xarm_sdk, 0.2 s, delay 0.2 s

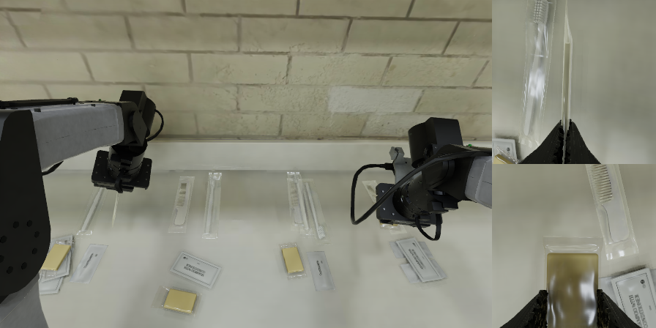R 336 -280 92, 40 -9 -91, -16 -99 3, 34. L 421 285 81, 27 41 -87, 15 -91 -38, 3. Camera 3 33 548, 73 -4 -69, -3 -100 3
right.set_servo_cartesian([335.9, -280.1, 92.0, 178.1, -24.0, -8.6])
right.set_gripper_position(308)
left.set_servo_cartesian([421.2, 284.6, 81.3, -156.7, -18.2, 1.9])
left.set_gripper_position(29)

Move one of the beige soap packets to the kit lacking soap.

right.set_servo_cartesian([390.4, -323.1, 86.6, 180.2, -26.6, -3.6])
right.set_gripper_position(196)
left.set_servo_cartesian([432.3, 316.3, 85.4, -149.7, -19.8, -8.9])
left.set_gripper_position(0)
